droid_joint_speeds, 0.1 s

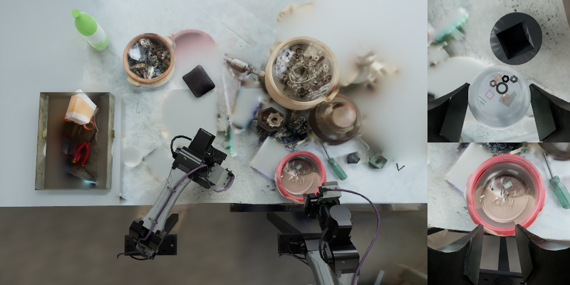R joints 4 42 53 -53 -3 1, 208 -284 215, 73 10 -68, 10 -99 -5, 42. L joints -30 114 111 -83 22 89, 322 86 171, -14 -36 -92, -87 48 -6, 80. Camera 294 51 1306, 9 0 -100, -1 -100 0

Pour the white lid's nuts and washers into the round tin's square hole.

[-0.01, 0.01, 0.01, -0.01, -0.02, -0.02, 0.51, -0.09, 0.00, -0.08, 0.09, -0.18, 0.01, 0.55]
